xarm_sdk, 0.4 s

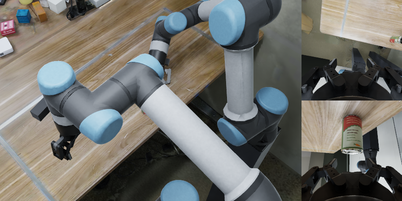R 397 -26 130, -45 79 -43, -87 -50 -1, 85. L 259 389 415, 0 0 -100, 21 -98 0, 85. Camera -192 584 1267, 40 -41 -82, -72 -70 0
right.set_servo_cartesian([396.7, -25.8, 130.4, -179.2, 64.8, -59.3])
right.set_gripper_position(850)
left.set_servo_cartesian([259.3, 389.0, 414.7, 179.7, 0.0, 11.9])
left.set_gripper_position(850)

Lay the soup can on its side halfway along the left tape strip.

right.set_servo_cartesian([392.8, -18.9, 104.7, -179.4, 64.9, -59.6])
left.set_servo_cartesian([259.5, 389.0, 415.0, 179.7, -0.1, 11.9])
